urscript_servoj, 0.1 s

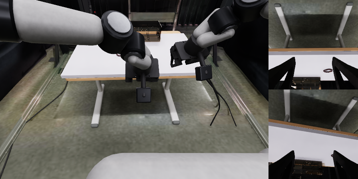R joints 38 136 84 -120 -9 -50 -48, 485 -115 182, 41 12 -90, -28 96 -1, 60. L joints -89 50 -84 -124 -37 -12 -64, 430 35 148, 42 1 -91, -3 100 0, 59. Torso joints 320. Base. Camera 63 60 475, 69 0 -72, 0 -100 1
servoj([0.6716, 2.3662, 1.4742, -2.0867, -0.1581, -0.8709, -0.8298]) # right
rq_move(84) # right
servoj([-1.5582, 0.8707, -1.4727, -2.1645, -0.6487, -0.2151, -1.1151]) # left
rq_move(88) # left
set_torso([0.320])
set_base([0.000, 0.000, 0.0000])

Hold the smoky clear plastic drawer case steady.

rq_move(85) # left
set_base([0.010, -0.001, 0.0000])
